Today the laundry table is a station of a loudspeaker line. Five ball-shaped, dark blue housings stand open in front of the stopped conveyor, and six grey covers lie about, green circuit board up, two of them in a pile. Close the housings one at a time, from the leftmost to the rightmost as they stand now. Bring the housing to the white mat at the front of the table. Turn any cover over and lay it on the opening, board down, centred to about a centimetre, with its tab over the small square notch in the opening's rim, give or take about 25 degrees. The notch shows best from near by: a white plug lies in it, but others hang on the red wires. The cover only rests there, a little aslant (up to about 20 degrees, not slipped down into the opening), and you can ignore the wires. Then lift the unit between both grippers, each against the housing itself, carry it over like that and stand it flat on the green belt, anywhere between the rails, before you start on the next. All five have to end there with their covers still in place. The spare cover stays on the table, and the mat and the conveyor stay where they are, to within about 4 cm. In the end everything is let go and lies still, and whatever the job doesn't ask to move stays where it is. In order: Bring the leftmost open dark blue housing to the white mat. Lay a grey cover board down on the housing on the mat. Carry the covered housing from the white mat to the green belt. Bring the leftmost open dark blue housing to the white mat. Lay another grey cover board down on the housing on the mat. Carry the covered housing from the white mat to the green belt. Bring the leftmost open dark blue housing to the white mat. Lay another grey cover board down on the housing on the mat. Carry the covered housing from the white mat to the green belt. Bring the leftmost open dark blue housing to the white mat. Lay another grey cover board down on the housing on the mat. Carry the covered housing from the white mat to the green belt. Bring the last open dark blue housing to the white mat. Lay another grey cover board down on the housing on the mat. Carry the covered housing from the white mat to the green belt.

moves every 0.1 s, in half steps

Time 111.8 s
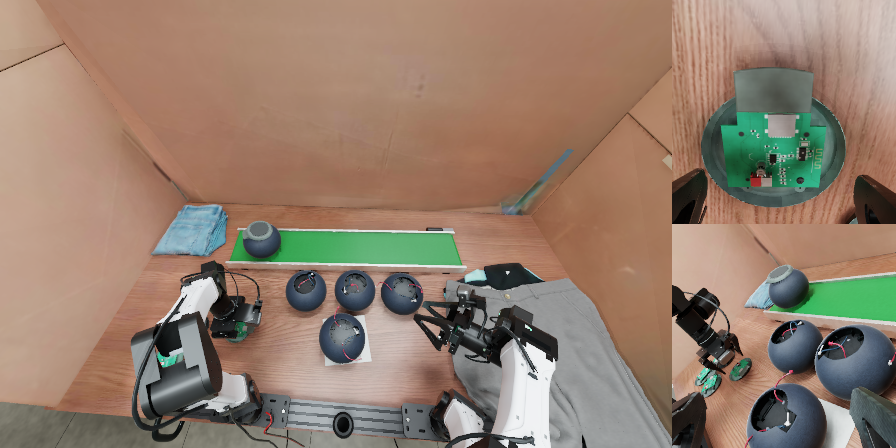C549 R546648311420516558557553563075 L418704320501600496501496400074

L494526504
L496514500
L494502504
L495500506
L495500508
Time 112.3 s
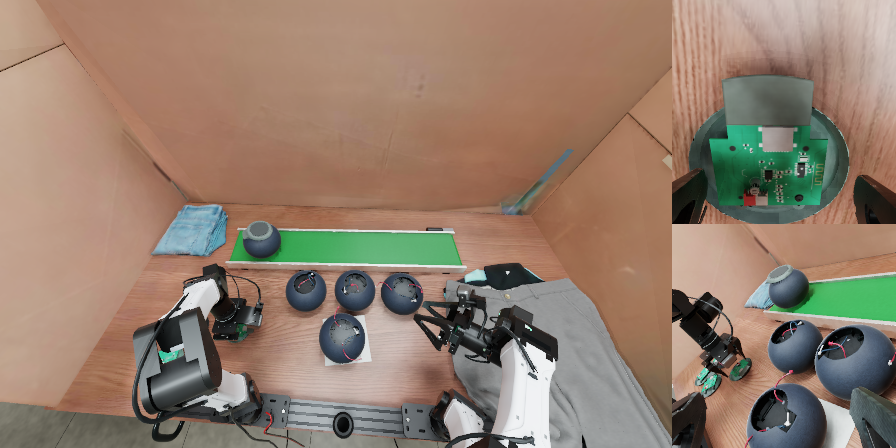C549 R546648311420516558557553563075 L418707320502600495501495400074

L495500508
L494500504
L496500502
L498510502
L498520502
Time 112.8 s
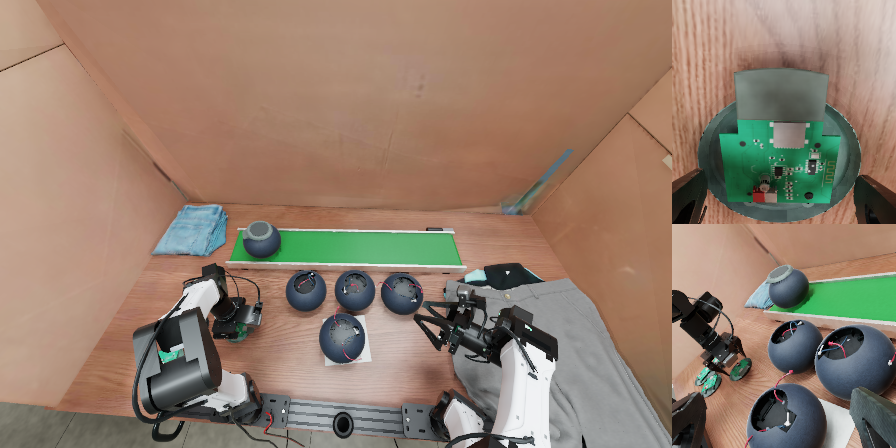C549 R546648311420516558557553563075 L418707321501600498501498400074

L500530498
L502534496
L501524494
L501514494
L501512494498500500473
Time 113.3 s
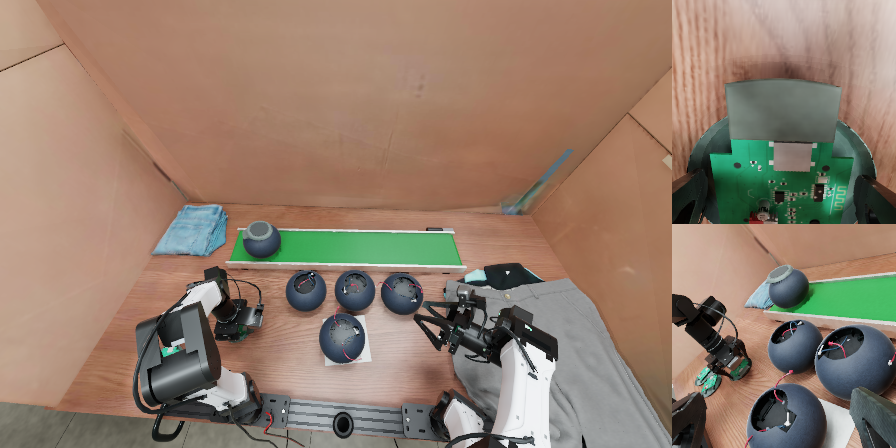C549 R546648311420516558557553563075 L418711321500600498501498400074

L501512494498500500473
L503512488494500499486
L503508488496500500491
L503508488496500498491
L503508488496500498491
L503508488
L503508488
L501502492
L500496496
L496468502
L493442513
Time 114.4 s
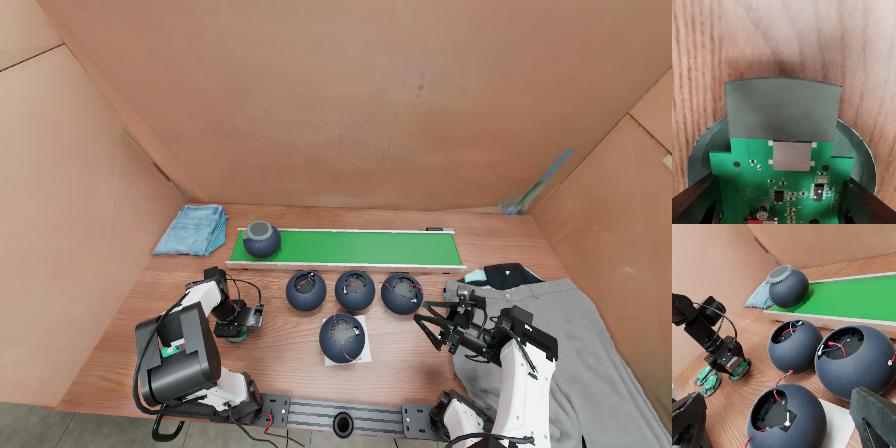C549 R546648311420516558557553563075 L418710320502600496501496400056

L488440523
L488434529508500505490
L493434513506500505490
L495434510508500505490
L493438515511500507490
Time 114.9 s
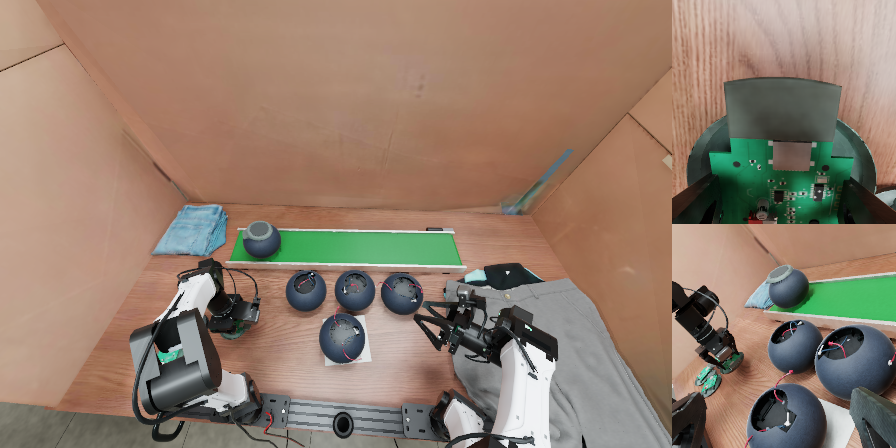C549 R546648311420516558557553563075 L418701320503600494501494400056

L495446512510500505490
L495452510508500505490
L495460512508500505490
L493462513508500505490
L495460512508500505490
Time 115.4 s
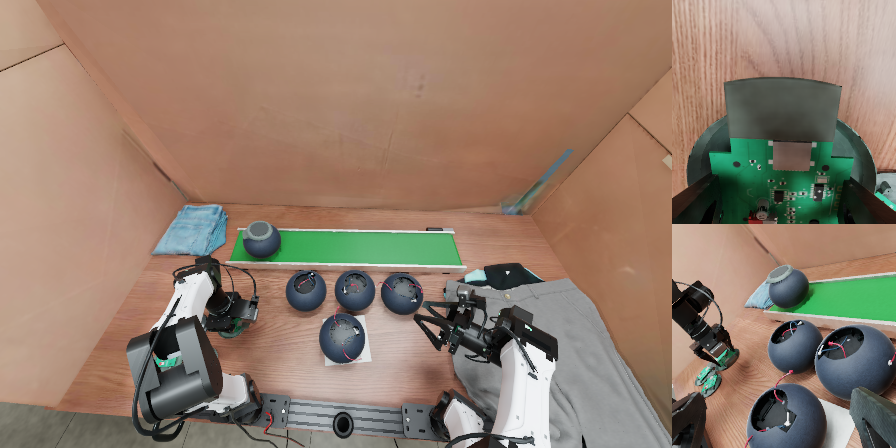C549 R546648311420516558557553563075 L418696320503600494501494400056

L495458510508500505490
L495458512510500505490
L495464512508500505490
L495470512508500505490
L495474512508500505490
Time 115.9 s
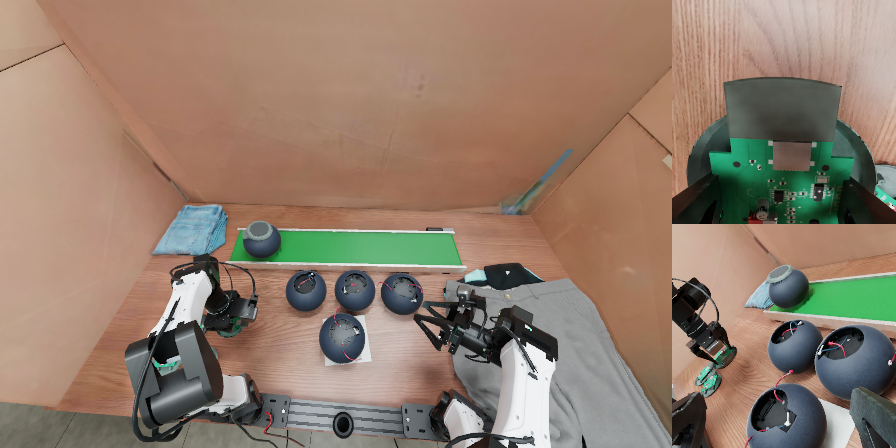C549 R546648311420517558557553563075 L418694320503600495501495400056

L495474512508500505490
L495474512508500505490
L495476512506500505490
L495480510506500503490
L496488504
L498494500
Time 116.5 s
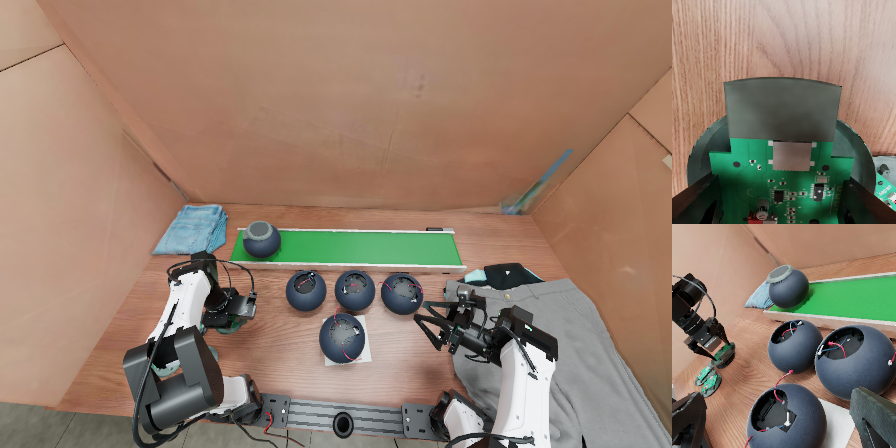C549 R546648311420517558557553563075 L417691321501600498501498400056

hold
hold
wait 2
R500500500500500500491 L508498501502502498490
R500500500500500500491 L514494503506504496490
R500500500500500500495 L534486503515508491490
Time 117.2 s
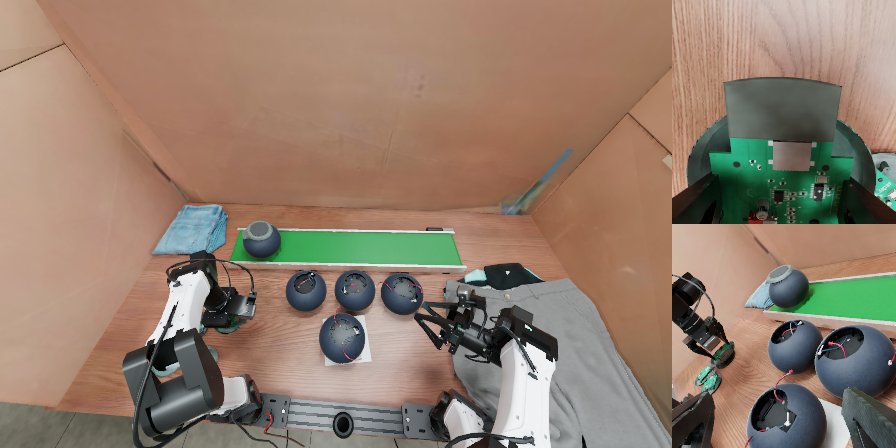C549 R546648311420517558557553563067 L418690321500600500501500400056

L557482505523514484490
L581480503528520476490
L598486500528526470490
L576498498518520474490
L578496502522520472490
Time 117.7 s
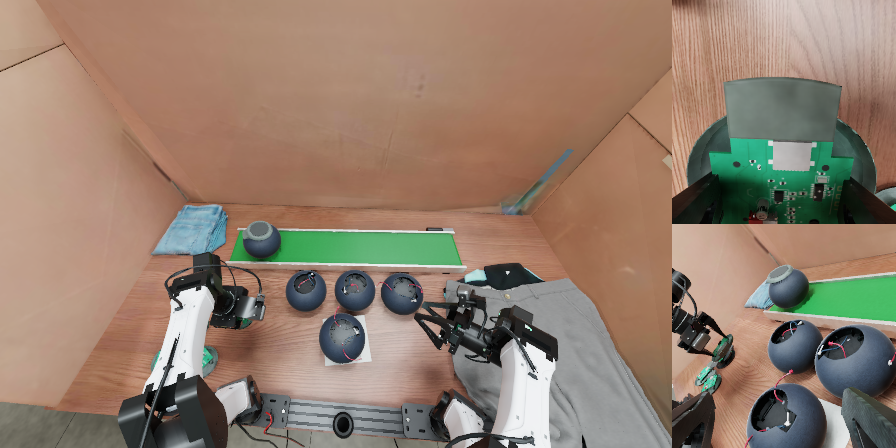C549 R546648311420517558557553563066 L429683323510598518492519402056

L585494503526522470490
L572496500520520474490
L578492500522522472490
L586492501524524472490
L572496498518520474490
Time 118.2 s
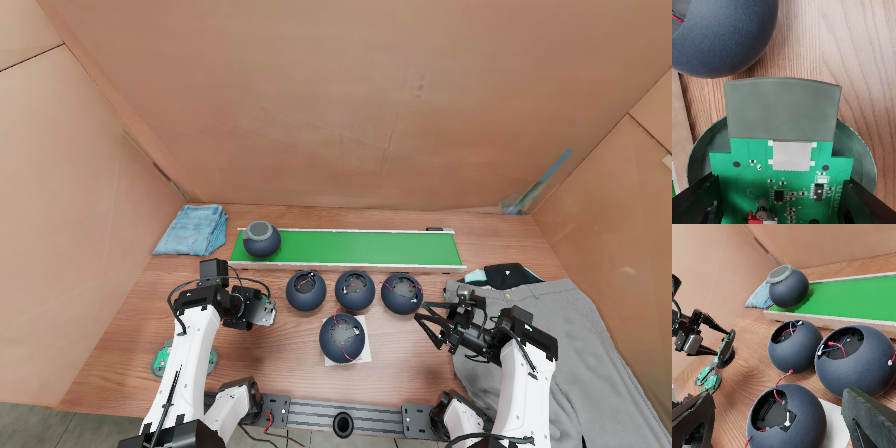C549 R546648311420517558557553563066 L440679324523592533484537408056

L576492498520520472490
L584492501522520470490
L572496496514516475490
L574494494514516473490
L582492497518518470490
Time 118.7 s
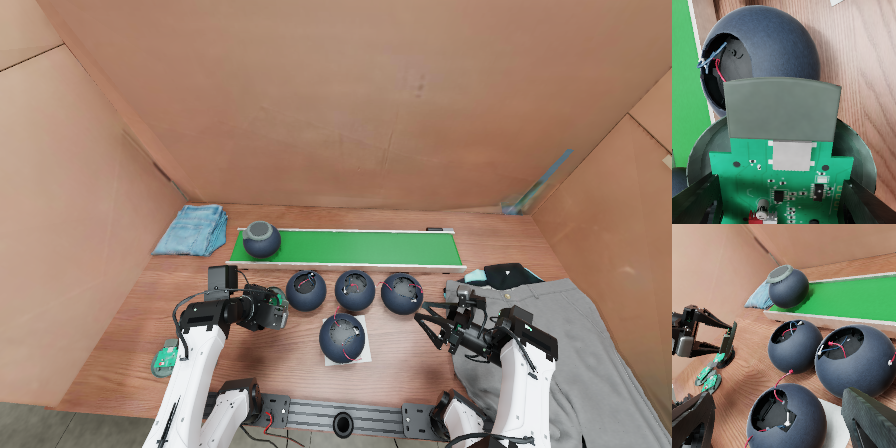C549 R546648311420517558557553563066 L452674326537581545478555419056

L568498492512516475490
R496500498496500504500 L571496490512516471490
R494500499491500509500 L580494493518520470490
R494500499491500509500 L565500489510516475490
R490502499481500516500 L569500486508518475490
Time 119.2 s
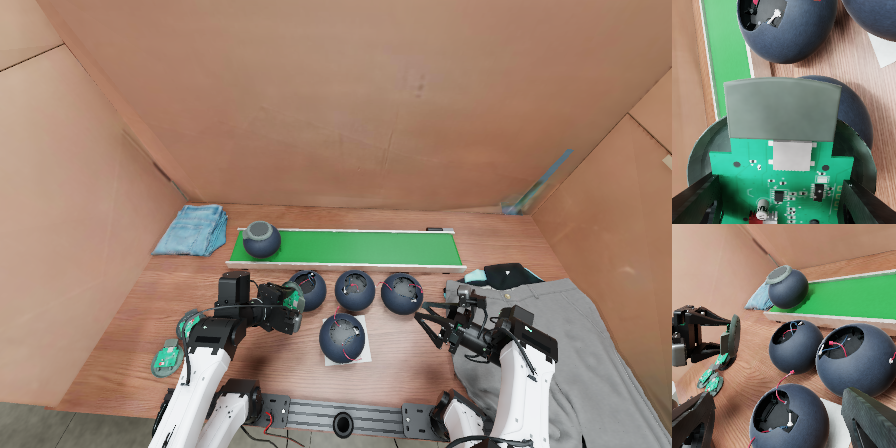C549 R546648312420517558556555562066 L466667327554564555478574436056

R482502498472500522500 L578496494514520473490
R482502496474498522500 L561504491508516477490
R479500492462500529500 L563506485506516477490
R477502494459500534500 L571498490512518477490
R479500494464500529500 L557506489506516481490
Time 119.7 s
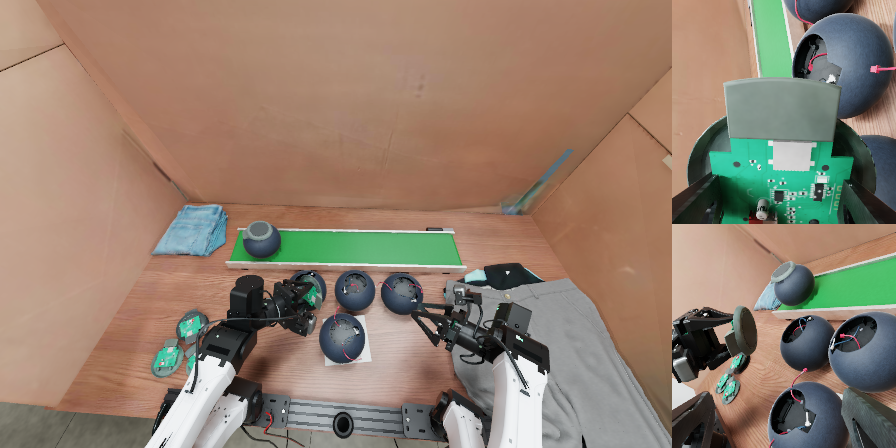C549 R544649312419516557552565555066 L479662328567546558481586453056

R477500492457500534500 L555510489504514482490
R477500494453498536500 L566506495512518479490
R479502494458498532500 L553512492507514485490
R479502494457498534500 L553518492505514486490
R477502492455500534500 L564514499511514483490
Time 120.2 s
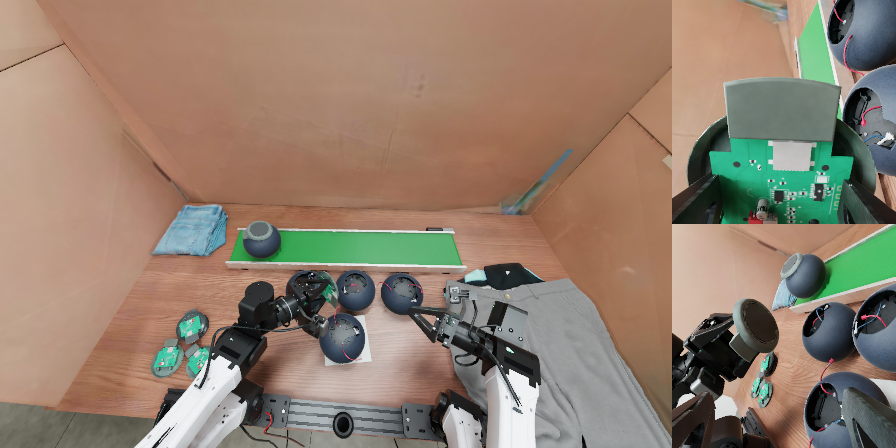C549 R541649312417515554541581541066 L491655328579526555489595471056

R479502492460498529500 L550522498505512490490
R477502492453500534500 L550528498503512492490
R477504494453498534500 L560516501513514487490
R481506492454500532500 L548516498507512489490
R480506496454500530500 L546534496501512494490
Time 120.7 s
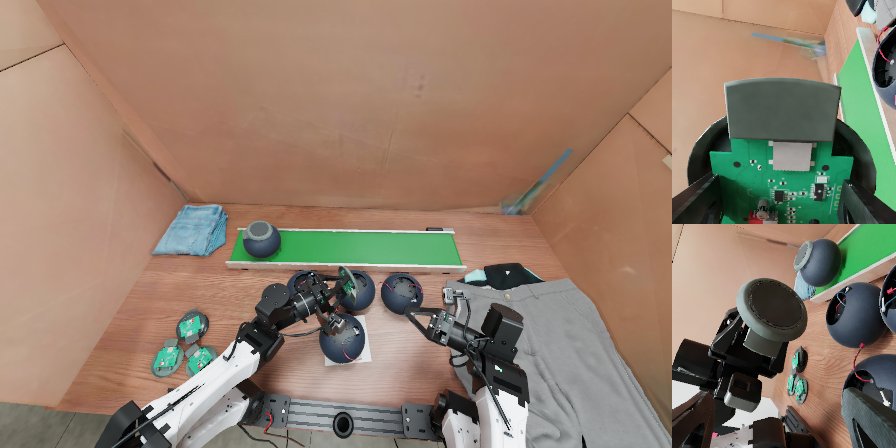C549 R537648311415511551528592527066 L504651329587508548498599487056

R480508500460500525500 L546524496507512491490
R478510500458500524500 L550516498509512489490
R486512503463504519500 L532530497500508498490
R489512507471504512500 L526528498500506498490
R489510509479504510500 L524516496504506496490
